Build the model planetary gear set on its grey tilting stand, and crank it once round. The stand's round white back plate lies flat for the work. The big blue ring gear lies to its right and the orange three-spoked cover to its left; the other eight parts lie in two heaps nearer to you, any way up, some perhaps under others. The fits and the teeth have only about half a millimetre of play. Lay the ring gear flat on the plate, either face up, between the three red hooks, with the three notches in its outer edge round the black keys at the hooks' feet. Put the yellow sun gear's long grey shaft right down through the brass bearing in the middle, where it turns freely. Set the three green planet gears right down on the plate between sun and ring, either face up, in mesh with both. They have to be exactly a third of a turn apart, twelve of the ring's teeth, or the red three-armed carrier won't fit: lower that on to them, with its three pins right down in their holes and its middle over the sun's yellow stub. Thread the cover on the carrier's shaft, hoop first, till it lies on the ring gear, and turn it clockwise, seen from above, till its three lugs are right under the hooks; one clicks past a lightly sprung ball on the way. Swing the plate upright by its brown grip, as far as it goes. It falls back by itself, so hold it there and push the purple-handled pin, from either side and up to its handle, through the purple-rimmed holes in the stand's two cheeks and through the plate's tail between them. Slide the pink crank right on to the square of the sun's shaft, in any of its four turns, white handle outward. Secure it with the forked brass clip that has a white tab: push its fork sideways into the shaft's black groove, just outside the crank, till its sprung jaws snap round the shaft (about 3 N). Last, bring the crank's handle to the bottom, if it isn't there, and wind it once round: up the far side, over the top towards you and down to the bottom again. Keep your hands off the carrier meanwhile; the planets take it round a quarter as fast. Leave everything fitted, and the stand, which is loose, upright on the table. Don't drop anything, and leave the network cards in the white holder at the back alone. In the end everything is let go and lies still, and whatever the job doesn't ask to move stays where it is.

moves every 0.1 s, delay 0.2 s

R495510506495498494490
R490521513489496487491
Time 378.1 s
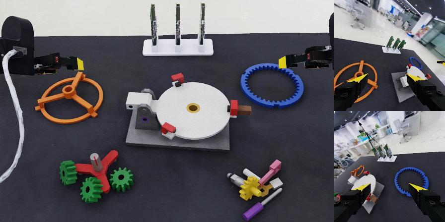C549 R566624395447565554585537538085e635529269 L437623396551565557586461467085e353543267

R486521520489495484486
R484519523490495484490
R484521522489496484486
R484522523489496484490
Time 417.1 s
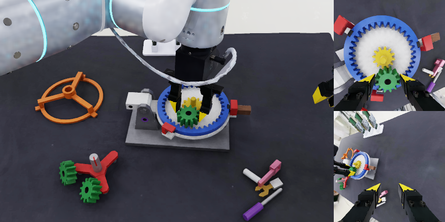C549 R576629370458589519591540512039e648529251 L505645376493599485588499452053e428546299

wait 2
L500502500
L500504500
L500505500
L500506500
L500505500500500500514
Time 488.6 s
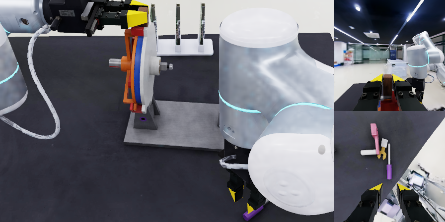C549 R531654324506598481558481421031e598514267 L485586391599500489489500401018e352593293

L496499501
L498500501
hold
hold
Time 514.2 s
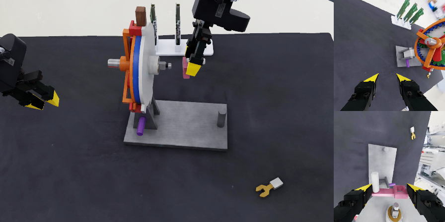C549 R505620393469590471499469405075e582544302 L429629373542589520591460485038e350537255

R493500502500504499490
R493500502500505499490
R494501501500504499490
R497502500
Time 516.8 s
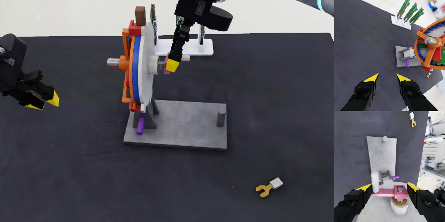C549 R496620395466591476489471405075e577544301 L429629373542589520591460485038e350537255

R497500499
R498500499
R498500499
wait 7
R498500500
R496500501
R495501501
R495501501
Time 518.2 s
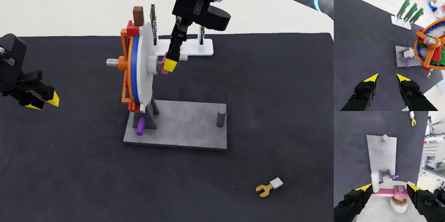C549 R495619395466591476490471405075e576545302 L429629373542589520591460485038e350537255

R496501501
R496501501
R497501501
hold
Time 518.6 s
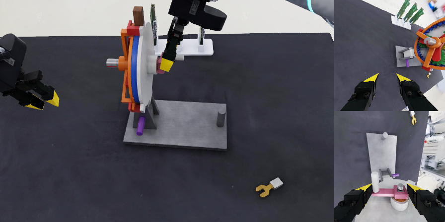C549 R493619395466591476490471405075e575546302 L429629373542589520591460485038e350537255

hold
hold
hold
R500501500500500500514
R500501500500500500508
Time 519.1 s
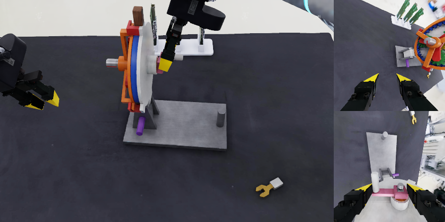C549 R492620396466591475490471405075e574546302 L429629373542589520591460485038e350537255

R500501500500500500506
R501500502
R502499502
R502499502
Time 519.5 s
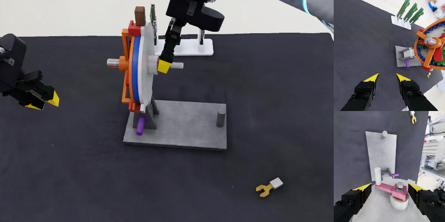C549 R492620395466591475490470405082e574546302 L429629373542589520591460485038e350537255

R504494503
R506488504
R507481507
R508476509
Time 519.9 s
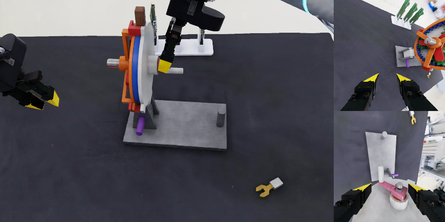C549 R492619395467591475490470405082e574546302 L429629373542589520591460485038e350537255

R516483499502497503500
R524492486504494506500
R532498474503493506500
R526496479501496503500
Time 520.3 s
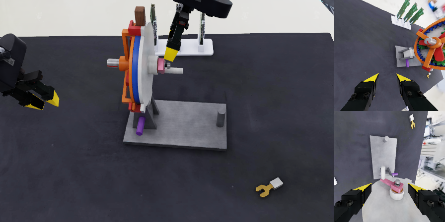C549 R495613397465591476493472404082e575546302 L429629373542589520591460485038e350537255

R524498480501496503496
R525502479503494505500
R531506472503493505500
R525503481501496503500
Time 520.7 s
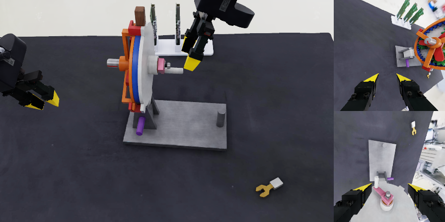C549 R505614389461589476503476403080e591536296 L429629373542589520591460485038e350537255

R523507482501497502493
R523513481502496503493
R528519475501495504500
R522513483501497503500
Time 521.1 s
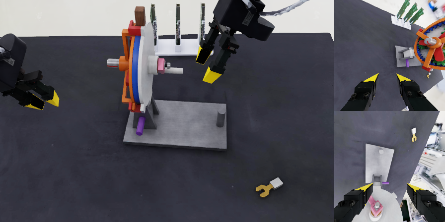C549 R514617382458588477511480403074e603532290 L429629373542589520591460485038e350537255

R522513484501498502491
R523515482502496503491
R527520477501495503495
R520514484500498502500
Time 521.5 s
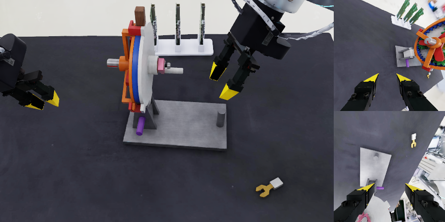C549 R521623375456587477518484403066e612531286 L429629373542589520591460485038e350537255

R520514484501498502492
R522516482503496504492
R527521477502495504495
R521515484500498502500e515499490
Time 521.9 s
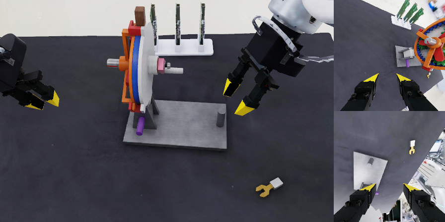C549 R529629369453586477524487404059e620531282 L429629373542589520591460485038e350537255

R520514484500498502491e514499490
R522516483502496503491
R527520478502496503495
R521515485
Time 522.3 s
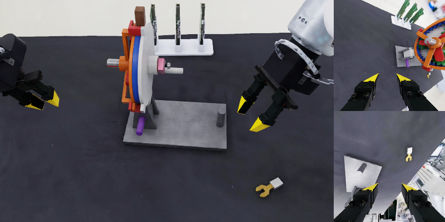C549 R536635362451584477530491405050e627531278 L429629373542589520591460485038e350537255

R521515484500498502491
R523517483502496504491
R526520480501496504495
R520515485
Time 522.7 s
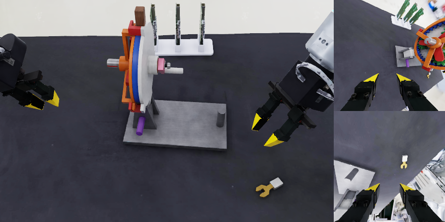C549 R544642356449583476536495407042e634532275 L429629373542589520591460485038e350537255

R516512488501499502492
R514510489502498502492
R514510488500498501495
R512508491500499501500
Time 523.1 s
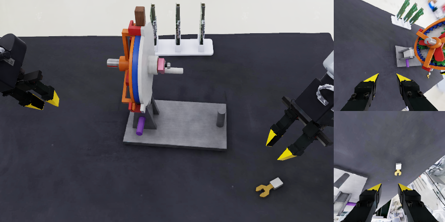C549 R551648350447581476540498408034e639533271 L429629373542589520591460485038e350537255

R511507494501499501500
R509506494
R507505495
R506504496500499501500
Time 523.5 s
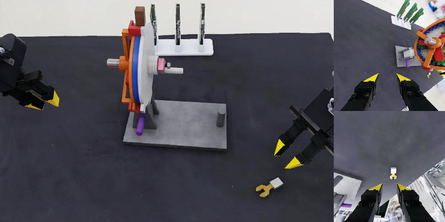C549 R554651347446581475542500409031e642534269 L429629373542589520591460485038e350537255

R507504496
R507504497
R506504497501500501500
R504503498
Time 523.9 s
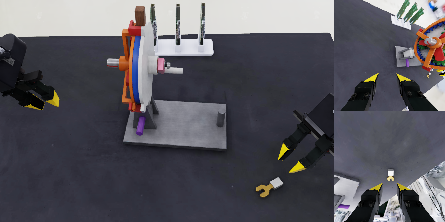C549 R556652346446580475543501410031e643534269 L429629373542589520591460485038e350537255

R503501498
hold
hold
hold
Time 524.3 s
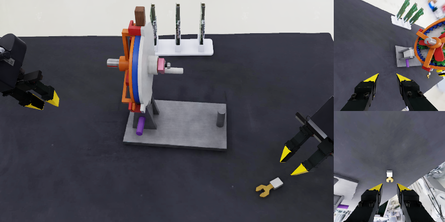C549 R557653345445580476543502410031e644535269 L429629373542589520591460485038e350537255

hold
R502515501499498500500
R502529502498497500500
R497534499497499500500
R492531495
R490523493
R490517492
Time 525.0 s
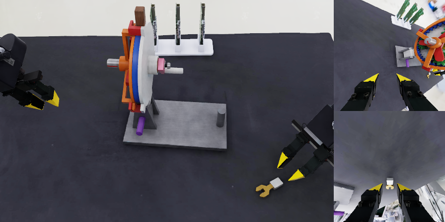C549 R557661346445580474545501411031e642537273 L429629373542589520591460485038e350537255

R493510494499499499468
R497504496499499500468
R498501499499499500483
R499501499499500500483
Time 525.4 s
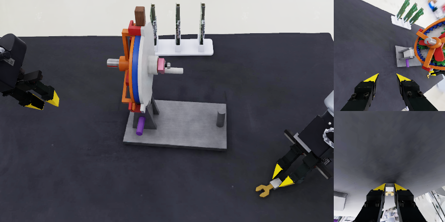C549 R555667344446579473545500411018e640538277 L429629373542589520591460485038e350537255

R499501500500500500483
R499494500
R499488499
R499478500
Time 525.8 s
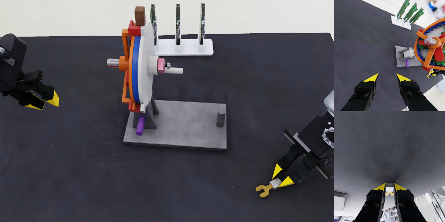C549 R554667344446579473545500411017e640538277 L429629373542589520591460485038e350537255

R499471503
R498478504
R499488505
R500495503
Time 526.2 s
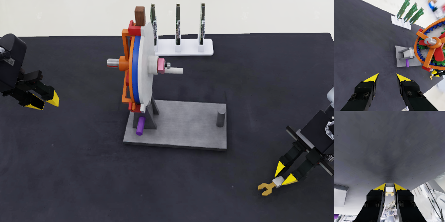C549 R554660343446579471546499411017e641537274 L429629373542589520591460485038e350537255

R500497502
R500497502
R500497502
R499498502
R499498501
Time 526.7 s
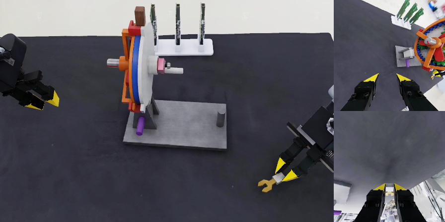C549 R554659343446579472546499411017e641536273 L429629373542589520591460485038e350537255

hold
hold
hold
hold
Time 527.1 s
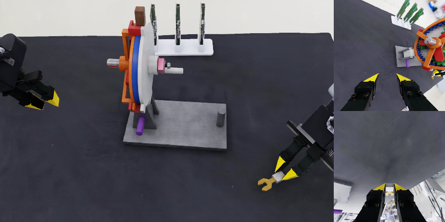C549 R554658343446579472545500411017e641536273 L429629373542589520591460485038e350537255

R494491506505494501490
R487482512511489503490
R481475516514487504490
R480474515514487504490
R481474515514487504490
R482474515513487504490
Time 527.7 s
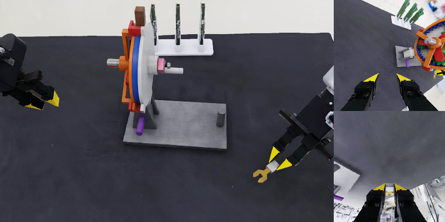C549 R550652348447581476558514420018e641535272 L429629373542589520591460485038e350537255

R482474515513487504490
R481474516514487504490
R480475515514487504490
R480476514513487504490
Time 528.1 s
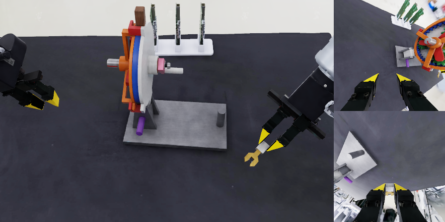C549 R543642354446582482571532437018e640534272 L429629373542589520591460485038e350537255

R481476514513487504490
R481476515513487504490
R481476515513487504490
R480476515513487504490
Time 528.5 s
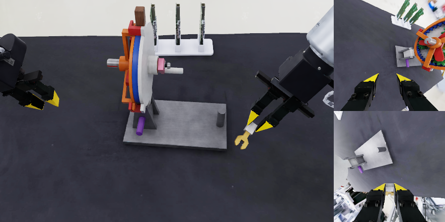C549 R537632360445583487579546460018e639534272 L429629373542589520591460485038e350537255

R480476514513487504490
R481476514513488504490
R481476515513488504490
R481477515513487504490
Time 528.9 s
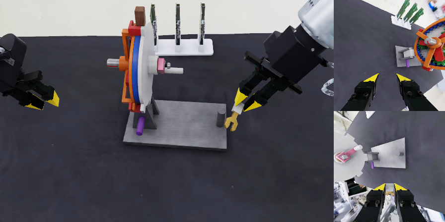C549 R530623365443582492582556486018e638534274 L429629373542589520591460485038e350537255

R481478515513487504490
R482478515512488504490
R482478515512488504490
R482477515513487504490
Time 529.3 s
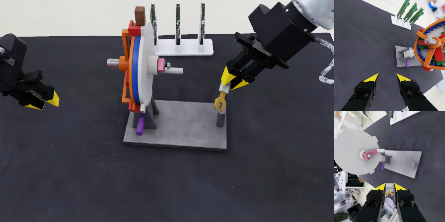C549 R523613371439580497579560513018e636535276 L429629373542589520591460485038e350537255

R481478515513487504490
R482480515512488504490
R482483514512488504490
R483486514512487504490e490503511
